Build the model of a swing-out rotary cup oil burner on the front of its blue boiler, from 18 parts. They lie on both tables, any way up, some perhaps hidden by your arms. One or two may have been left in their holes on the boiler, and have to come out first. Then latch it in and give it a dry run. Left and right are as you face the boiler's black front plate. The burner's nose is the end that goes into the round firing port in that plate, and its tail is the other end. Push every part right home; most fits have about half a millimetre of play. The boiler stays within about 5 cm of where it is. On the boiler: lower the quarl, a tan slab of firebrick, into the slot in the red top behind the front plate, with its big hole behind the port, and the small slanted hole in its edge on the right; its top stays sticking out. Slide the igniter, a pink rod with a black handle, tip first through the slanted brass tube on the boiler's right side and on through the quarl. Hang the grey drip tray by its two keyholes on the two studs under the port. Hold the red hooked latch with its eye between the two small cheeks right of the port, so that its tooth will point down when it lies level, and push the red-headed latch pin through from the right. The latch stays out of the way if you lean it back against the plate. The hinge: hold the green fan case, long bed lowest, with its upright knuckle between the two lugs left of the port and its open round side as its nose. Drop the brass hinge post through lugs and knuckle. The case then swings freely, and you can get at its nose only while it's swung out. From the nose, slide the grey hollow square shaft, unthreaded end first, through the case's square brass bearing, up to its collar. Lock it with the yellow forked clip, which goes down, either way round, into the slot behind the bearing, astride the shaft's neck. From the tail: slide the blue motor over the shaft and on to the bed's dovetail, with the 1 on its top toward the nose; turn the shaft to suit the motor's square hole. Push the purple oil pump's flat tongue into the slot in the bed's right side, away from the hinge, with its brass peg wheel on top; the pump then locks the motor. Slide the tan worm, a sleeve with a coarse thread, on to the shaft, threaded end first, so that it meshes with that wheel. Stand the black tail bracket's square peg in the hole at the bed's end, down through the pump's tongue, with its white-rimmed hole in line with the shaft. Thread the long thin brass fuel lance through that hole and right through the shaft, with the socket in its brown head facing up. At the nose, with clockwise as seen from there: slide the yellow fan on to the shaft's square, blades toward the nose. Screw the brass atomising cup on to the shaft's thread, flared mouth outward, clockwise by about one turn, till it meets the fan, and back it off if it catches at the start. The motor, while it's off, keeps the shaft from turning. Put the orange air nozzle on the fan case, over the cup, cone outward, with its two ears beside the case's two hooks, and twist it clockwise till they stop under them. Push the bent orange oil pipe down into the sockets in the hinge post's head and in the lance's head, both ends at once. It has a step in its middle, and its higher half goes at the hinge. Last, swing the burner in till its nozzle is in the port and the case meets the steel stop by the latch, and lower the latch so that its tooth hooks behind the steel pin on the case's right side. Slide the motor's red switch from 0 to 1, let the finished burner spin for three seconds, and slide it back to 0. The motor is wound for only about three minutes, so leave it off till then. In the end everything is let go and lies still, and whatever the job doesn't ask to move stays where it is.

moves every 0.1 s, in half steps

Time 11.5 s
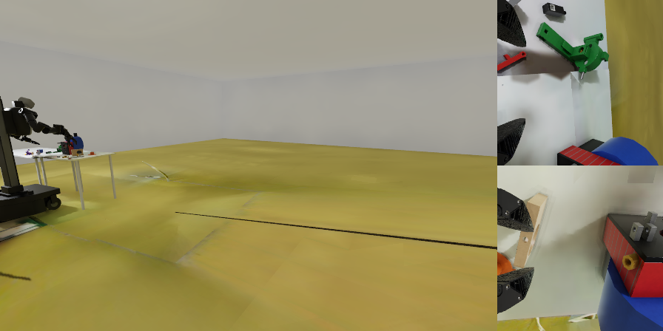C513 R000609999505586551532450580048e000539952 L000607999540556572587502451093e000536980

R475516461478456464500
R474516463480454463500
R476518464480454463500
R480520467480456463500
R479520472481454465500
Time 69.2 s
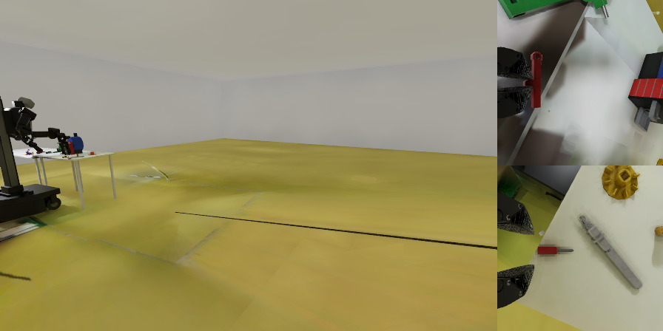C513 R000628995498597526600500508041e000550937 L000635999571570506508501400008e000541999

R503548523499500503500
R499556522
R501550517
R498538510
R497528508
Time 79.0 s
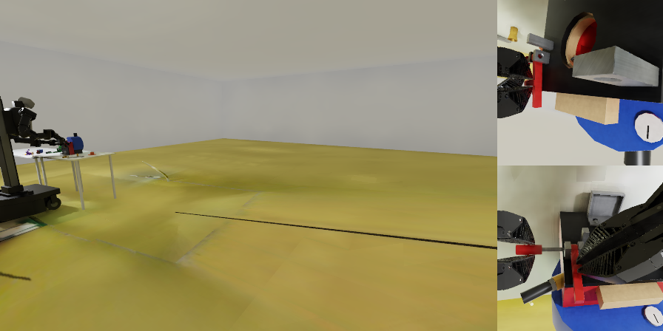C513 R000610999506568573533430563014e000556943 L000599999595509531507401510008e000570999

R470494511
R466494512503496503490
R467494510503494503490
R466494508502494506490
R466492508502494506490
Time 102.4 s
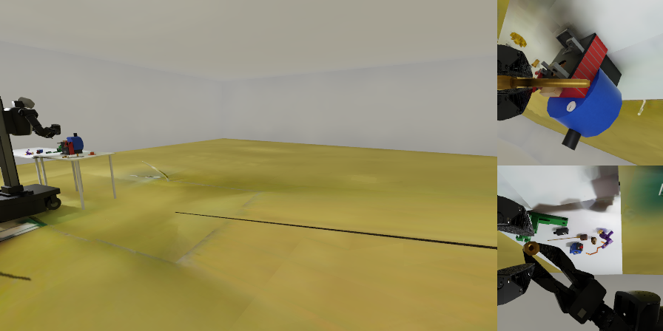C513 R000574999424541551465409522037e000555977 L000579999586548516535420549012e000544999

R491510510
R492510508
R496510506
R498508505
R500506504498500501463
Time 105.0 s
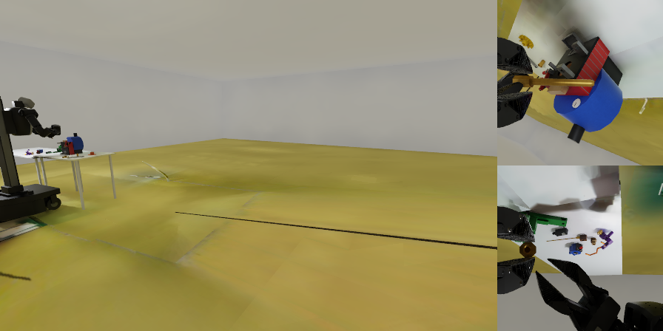C513 R000576999424541550465409522020e000556979 L000573999587547515535420549024e000537999

L447478498
L453490507515508509500
L454500515529516518500
L453528544539520525540
L457546564544524527540
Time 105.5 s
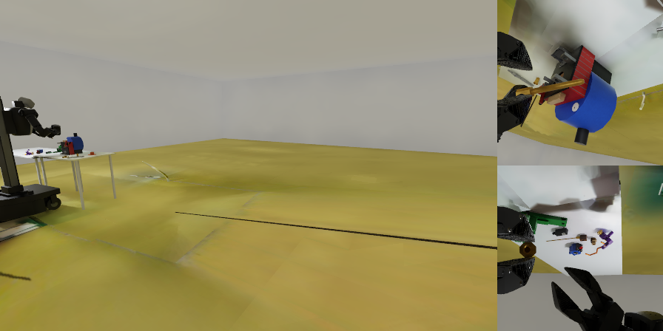C513 R000576999424541550465409522020e000556979 L000572999584553514547417529033e000531999

L462562585545526529532
L467570592542526528514
L469578591541524526505
L470578589541524526500e515480581
L470578589540524527500
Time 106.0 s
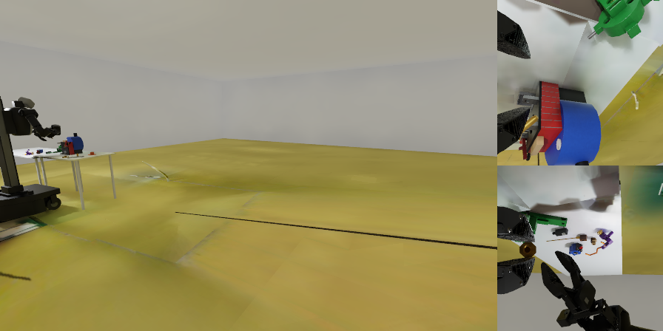C513 R000576999424541550465409522020e000556979 L000591999573565521569430479066e000525999

L471576590540524527500
L468574588542526528500
L469570587544526527500
L472566583543524525500
L473564579541526526500
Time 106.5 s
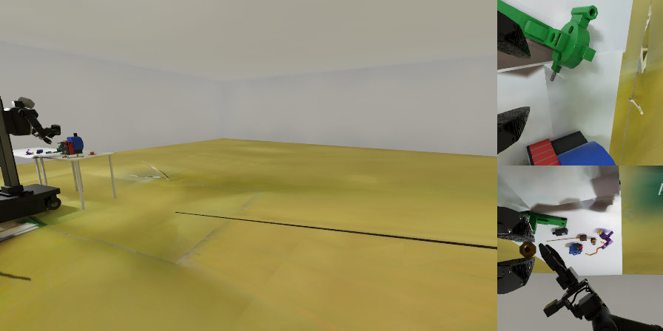C513 R000576999424541550465409522020e000556979 L000610999562572532572466439066e000529999

L474558572538524523500
L474552567535520520500
L478544551529516518500
L480538541523514514500
L488526527515510509500
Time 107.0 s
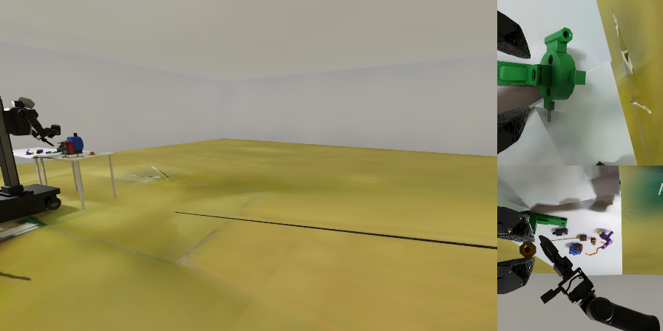C513 R000576999424541550465409522020e000556979 L000621999557571542563496422066e000535999

L489520520509506507500
L494508511506502504500
L495504504
hold
hold
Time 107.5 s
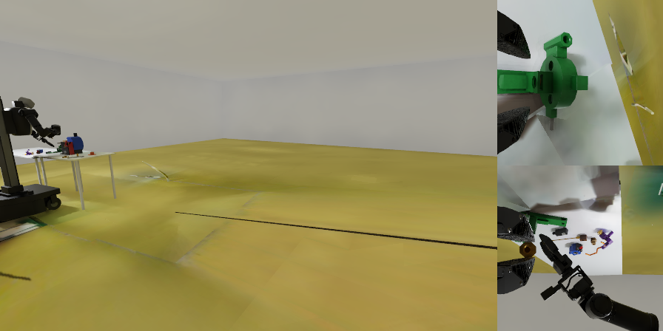C513 R000576999424541550465409522020e000556979 L000623999555571543562500421066e000537999

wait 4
L514518513
L528538525502502499500
L534544525
L530540524
L524526520
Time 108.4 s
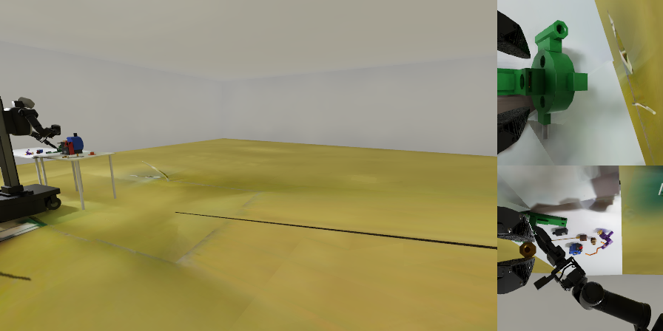C513 R000576999424541550465409522020e000556979 L000631999556571543561500421066e000544999

L515518515
L508510509
L504506505
L502502504500500500460
L499502503500500500460
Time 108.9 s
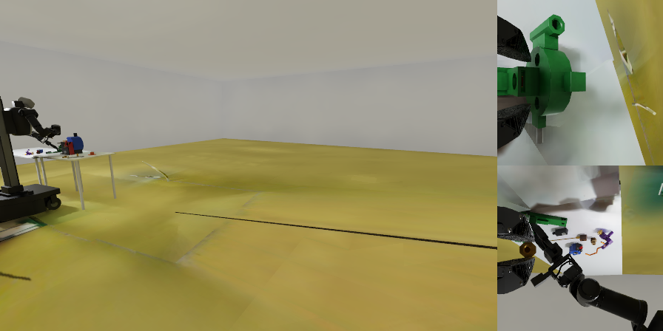C513 R000576999424541550465409522020e000556979 L000633999556570543561500421058e000545999

L499502503500500500460
L498502501500500500462
L498500501500500500463
L498500501500500500463
L498502501500498500463
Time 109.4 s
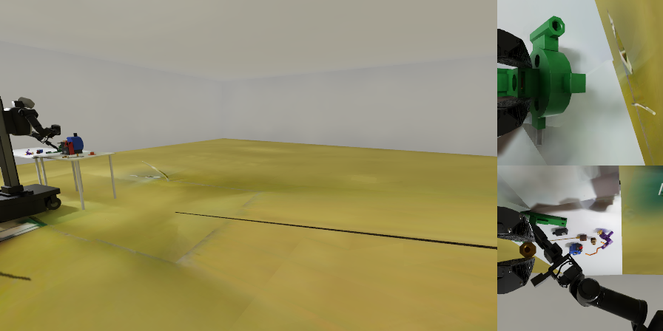C513 R000576999424541550465409522020e000556979 L000633999556570544561500421038e000545999

L498494501
L498488501
L500468500
L500452504
L505440511
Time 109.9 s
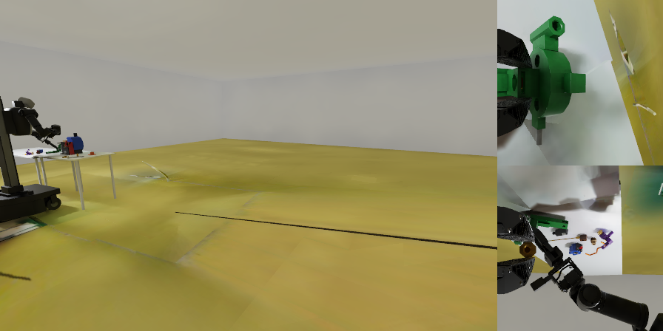C513 R000576999424541550465409522020e000556979 L000630999555571543562500421038e000543999

L502440510
L503440507
L502440510
L504460509
L504480509
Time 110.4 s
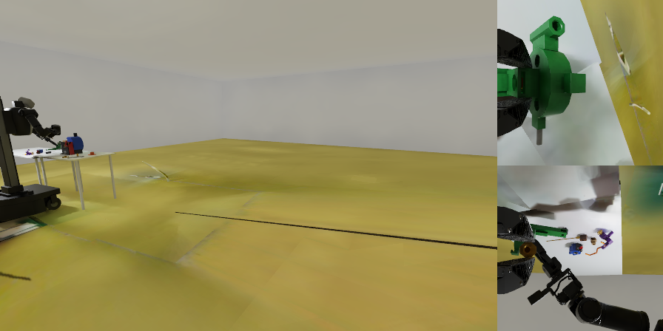C513 R000576999424541550465409522020e000556979 L000619999555571543562500421038e000539999

L502490506
L502490506
L502490506
L503490507
L503490507
L503490507
L503490507
L502490506
L502492506
L500492506
L500492506
L500494506
L500494506
L500494506
L500494506
L500494506
L502494504
L502496504
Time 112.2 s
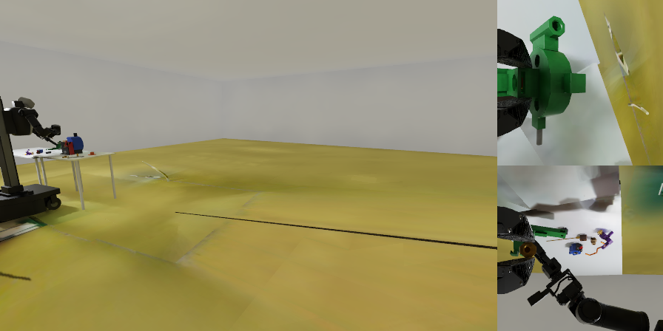C513 R000576999424541550465409522020e000556980 L000618999556571544562500421038e000538999

hold
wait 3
R501500502495492509490 L509498481500502500490
R501498502492484517490 L516496461
R515494511482476519490 L529498429498510501490
R521488513474468520490 L534500412498516501490
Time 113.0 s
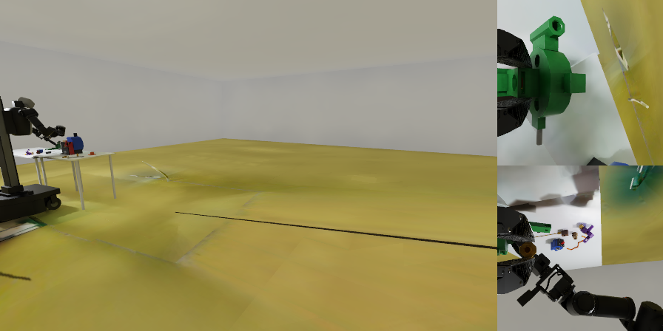C513 R000574999412535534474407527020e000553990 L000616999557571542559500419038e000537999

R534482525466470508490 L541498398498526501490
R539480525459470496490 L545500385498534501490
R541470526454474483490 L543500382500542500490
R545472529452478473490 L543500380498546501490
R544468523452488464490 L539502381498548501490
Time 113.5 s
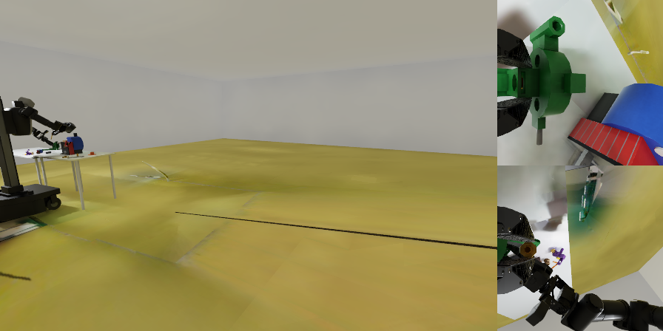C513 R000568999413550496457429556020e000537999 L000615999568571520528500404038e000533999

R544470523453498457490 L541498381500548500490
R539466516459506454490 L539498381500546500490
R533470516461514454490 L541496381498546501490e502510495
R526476511466522456490 L539496381498544501490e507514495
R522484510469530457490e517426519 L539494381497540499490
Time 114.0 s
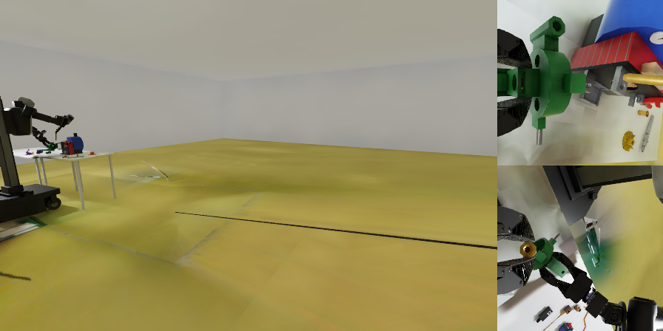C513 R000562999436575482449477583020e000521999 L000615999570571491487501401038e000533999

R517494504475532461490e516432513 L538496380497538499490
R513500501481534465490 L540494379499536498490
R506504500486528473490 L539494388497532499490
R502504499492522482490 L539494397497528499490
R500518500498512490490 L543496436499520498490
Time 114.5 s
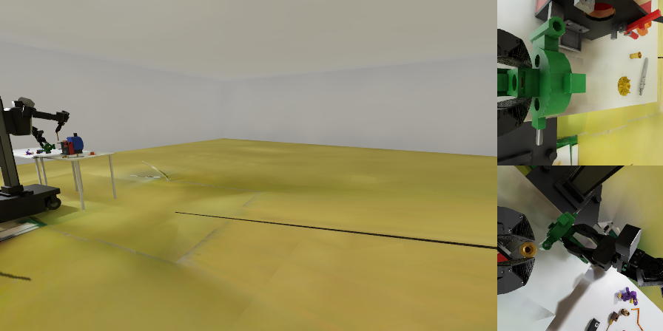C513 R000563999451586485471500596020e000511999 L000614999565571472460501408038e000538999

R499530498 L545496462497516499490
R504524498 L535498500498508501490
R504510498 L524500520
R503502503e503488501 L511502517
R503502503e501488502 L503502503
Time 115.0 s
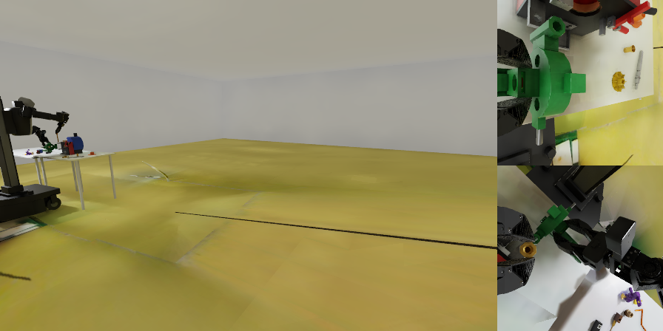C513 R000567999452586485471500596020e000511999 L000613999563571469455500411038e000543999

R507500501 L500502494
R504500500 L500502494
L500502494
L500502494
L500502494
L500502494
L500500496
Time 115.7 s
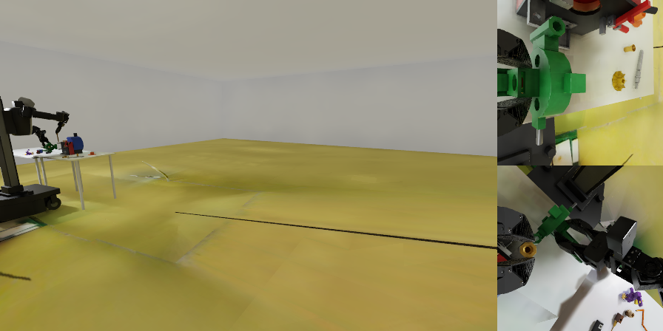C513 R000567999452586485471500596020e000510999 L000613999563571468455500411038e000543999

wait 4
L505498507
L511498515
L510500519
L506502515
L503502512
